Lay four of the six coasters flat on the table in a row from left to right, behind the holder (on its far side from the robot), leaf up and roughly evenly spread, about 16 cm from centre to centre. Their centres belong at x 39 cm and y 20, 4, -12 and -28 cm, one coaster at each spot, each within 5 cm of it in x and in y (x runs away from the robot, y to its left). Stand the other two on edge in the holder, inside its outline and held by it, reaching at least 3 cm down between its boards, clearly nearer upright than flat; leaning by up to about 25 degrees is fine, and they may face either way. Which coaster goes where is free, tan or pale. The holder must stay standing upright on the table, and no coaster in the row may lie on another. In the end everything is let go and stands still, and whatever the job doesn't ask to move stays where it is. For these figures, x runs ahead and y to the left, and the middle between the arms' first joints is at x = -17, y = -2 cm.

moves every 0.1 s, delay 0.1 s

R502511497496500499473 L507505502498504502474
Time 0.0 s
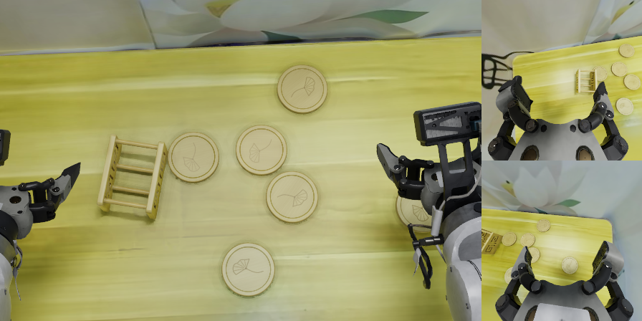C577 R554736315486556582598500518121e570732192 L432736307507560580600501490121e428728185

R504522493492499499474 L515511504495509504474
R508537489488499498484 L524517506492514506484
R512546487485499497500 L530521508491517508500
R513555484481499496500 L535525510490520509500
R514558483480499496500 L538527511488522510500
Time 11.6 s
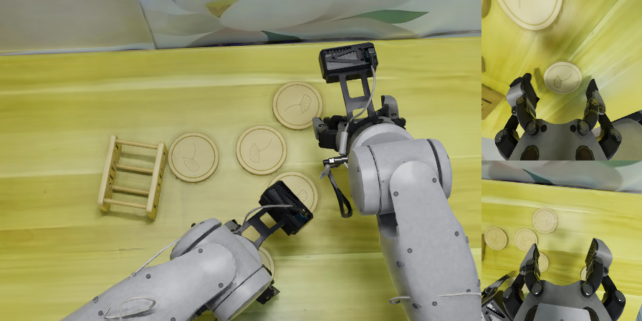C577 R535767328490585552599501517094e566728223 L501788277514598511568499426095e426717229

L498507501
L499503501500500501463
L500502500500500501463
L501501499500500500476
L500501499500500500482e498497504
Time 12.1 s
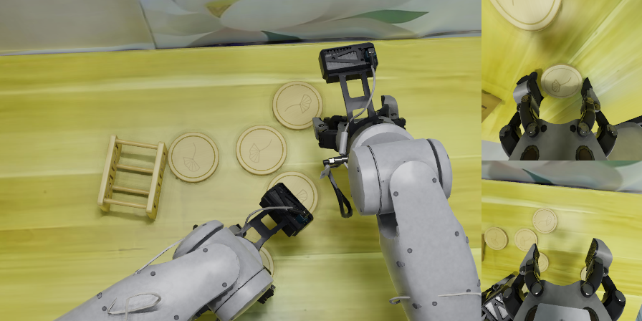C577 R535767328490585552599501517094e566728223 L500789278513598512567500426077e425716231

L499501499500500500482e498497504
L498501499500501501482
hold
hold
hold
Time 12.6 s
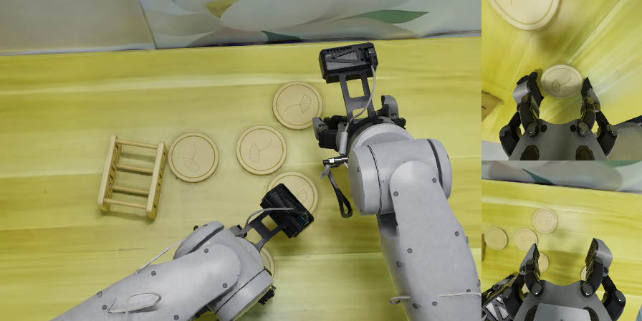C577 R535767328490585552599501517094e566728223 L501789278513598512567500426077e425716231

L500493500
L500485500
L500471503500494499490
L499462504501489499490
L483464521501485499490e482483516
L466470537501482499490e474478518
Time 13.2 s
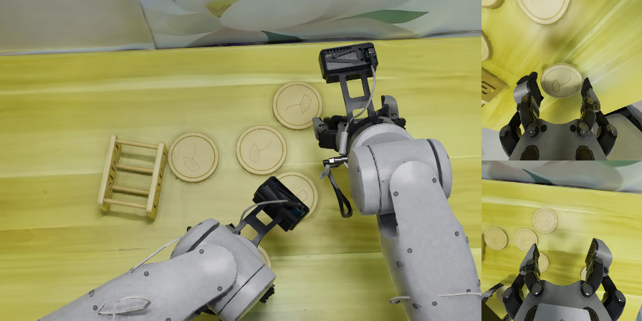C577 R535767328490585552599501517094e566728223 L498777278511599511577499437077e421713233

L453478549503480500490
L454485546502479499490
L452489545500479500490
L451489547501479500490e483480512
L452490547501479500490e485478514
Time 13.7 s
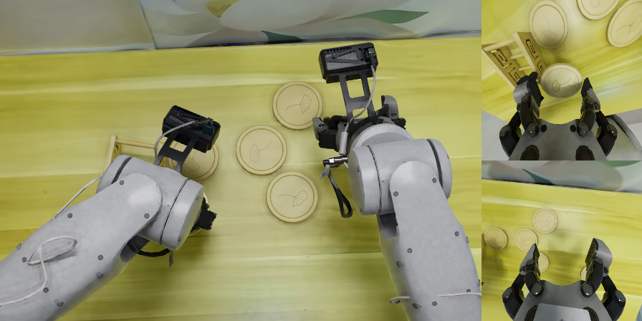C577 R535767328490585552599501517094e566728223 L473770301506599515595499470077e412706238

L449490548501479501490
L451491547501479500490
L451492547501479500490
L452499546501479500490
L455504546501479499490e513484518
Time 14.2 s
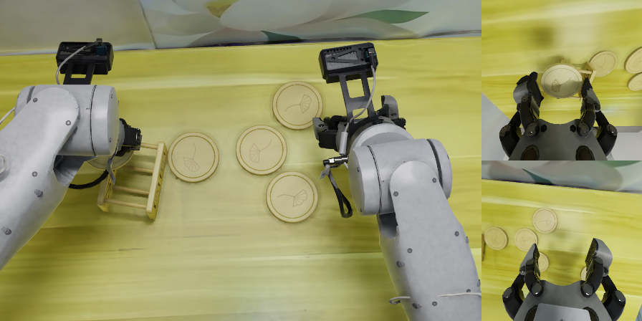C577 R535767328490585552599501517094e566728223 L446769324498599517600501507077e412699244

L470524530500480499490e522494514
L483540517501481501490
L498543503499485500490
L501536499499489499490
L502521501500494499490
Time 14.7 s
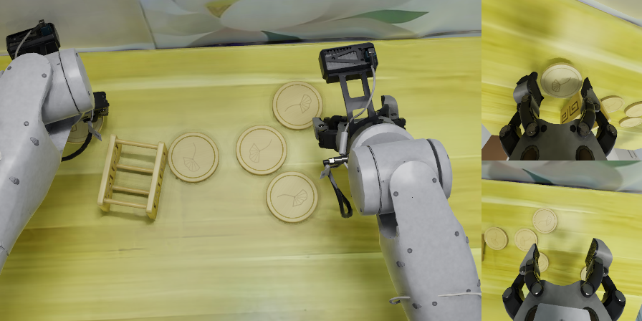C577 R535767328490585552599501517094e566728223 L437786332493598516593501536077e423698249

L502512500
L502505502
L502501503
L501501501501500500519
L501501501501500500519
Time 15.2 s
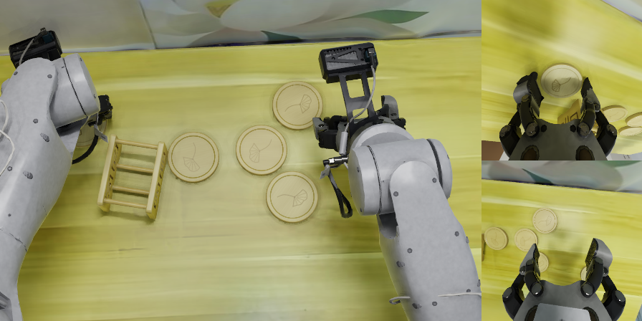C577 R535767328490585552599501517094e566728223 L437789332493599516592500538080e428698250

L501501500500500500514
L501499502
L501498502
L501498502
hold
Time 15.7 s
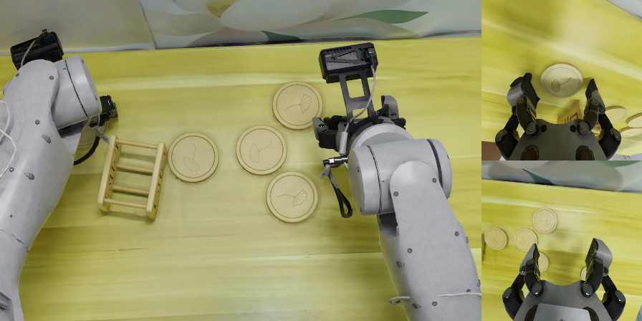C577 R535767328490585552599501517094e566728223 L437790332493599516593500538094e426698249

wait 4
R488502498500495499500 L500492500
R477504497499489499500 L500484500
R462506495498482498500 L498476498506505500500
R452504496498478498500 L497473495510510501500
R443505495498474498500 L494471483514514502500
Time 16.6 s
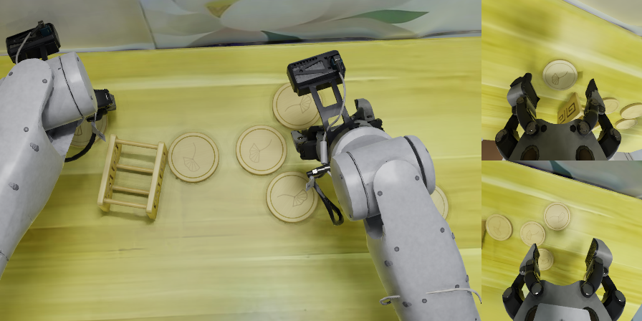C577 R521771325481587546592499540094e564727226 L437780332494597524595498532094e415700243

R441506495498472498500 L494467475518516503500
R440507495498471498500 L491470466518517503500
R440507496498471497500 L491472463518518502500
R444508497498474497500 L490477464516516502500e459499443
R449507497498477498500 L490482464514514502500e467494447
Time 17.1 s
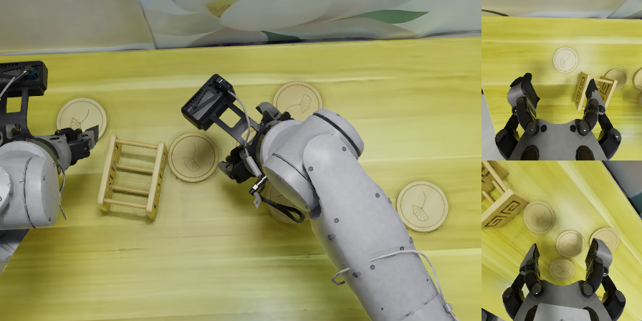C577 R492778320466590526559499580094e556721236 L434763318502584555600497501094e390702220

R460506498498482499500 L493488470511511501500
R469505500499486499500 L493493475508508502500
R481504501500491499500 L496496484505505501500
R489503502500494499500 L497498489503503501500
R495500503501497499500 L498498495
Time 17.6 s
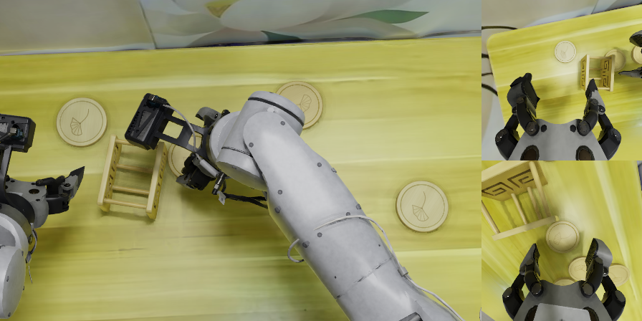C577 R479782318462591515539501592094e547715243 L431759309508575566599500488094e380698204

R498497503 L499500497
R498496502
R498497502
R499498502
R499498502
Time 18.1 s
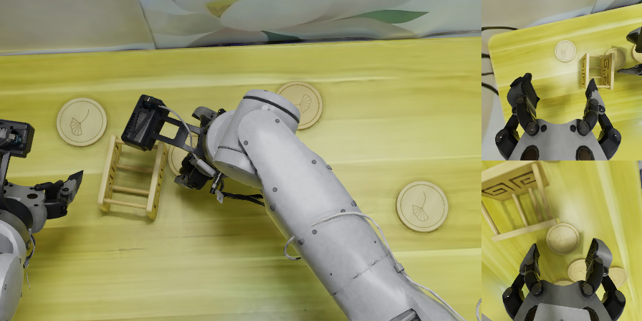C577 R479782319463592516539500592094e546714244 L431759308508574566599500487094e379697203

R499498502
R499498502
R499498501
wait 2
R498507500
R496514500499500501500
R498517499
R500515499
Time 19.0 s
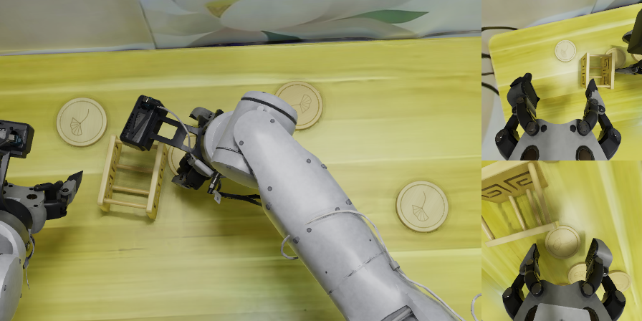C577 R478786319462591516539501592094e545713245 L431759308508574566599501487094e379697203

R500511499
R500507499
R500503499500499500464
R500501499500499500464
R500501500500500500476
